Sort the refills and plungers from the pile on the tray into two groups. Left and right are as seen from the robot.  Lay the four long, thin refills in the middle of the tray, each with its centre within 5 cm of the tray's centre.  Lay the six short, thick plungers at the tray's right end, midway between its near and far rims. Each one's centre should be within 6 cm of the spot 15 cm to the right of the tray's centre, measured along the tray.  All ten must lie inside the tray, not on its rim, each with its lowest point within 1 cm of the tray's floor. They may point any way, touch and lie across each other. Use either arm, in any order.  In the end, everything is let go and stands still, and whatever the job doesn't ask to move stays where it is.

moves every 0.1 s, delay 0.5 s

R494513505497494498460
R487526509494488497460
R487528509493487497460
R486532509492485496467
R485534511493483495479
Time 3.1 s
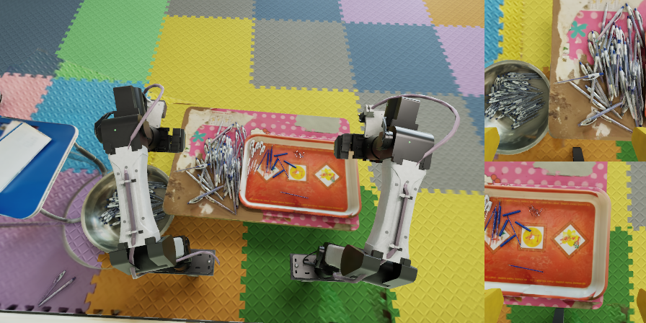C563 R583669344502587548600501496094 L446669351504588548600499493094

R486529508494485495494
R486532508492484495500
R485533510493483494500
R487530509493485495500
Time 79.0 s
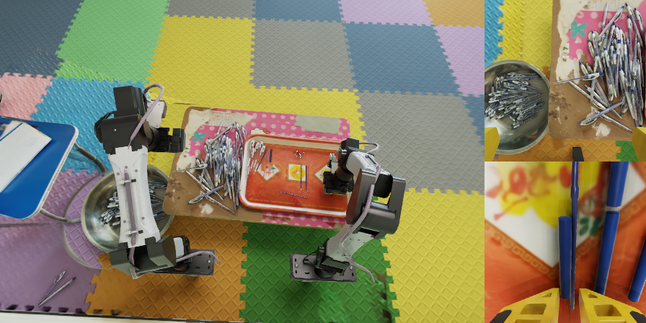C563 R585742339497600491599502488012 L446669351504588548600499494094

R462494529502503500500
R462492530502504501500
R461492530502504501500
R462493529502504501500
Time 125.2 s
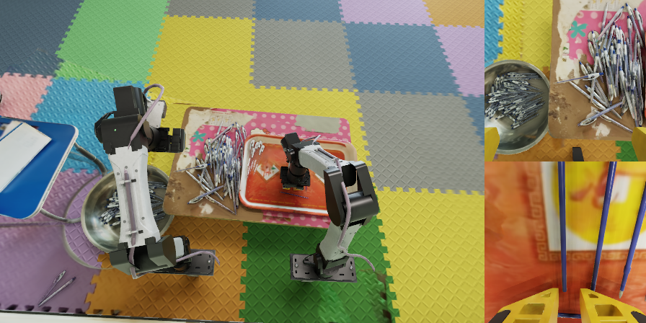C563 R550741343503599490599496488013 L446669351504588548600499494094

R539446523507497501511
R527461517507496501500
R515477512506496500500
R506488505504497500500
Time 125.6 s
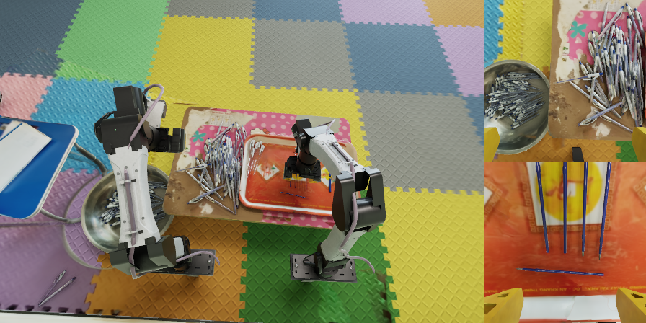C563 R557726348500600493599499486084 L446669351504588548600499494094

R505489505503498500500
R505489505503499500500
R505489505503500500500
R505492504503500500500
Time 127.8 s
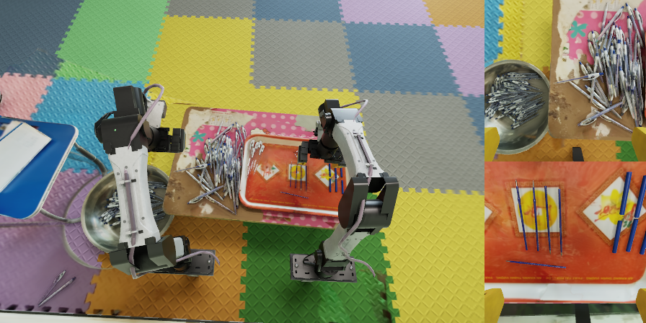C563 R567712354499600499599501489093 L446669351504588548600499494094

hold
hold
hold
hold
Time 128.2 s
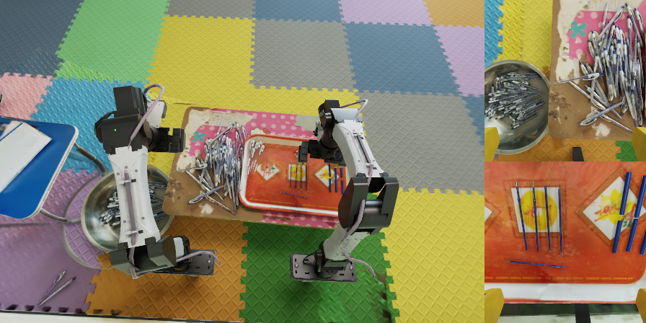C563 R567712354499600499599501489093 L446669351504588548600499494094

done
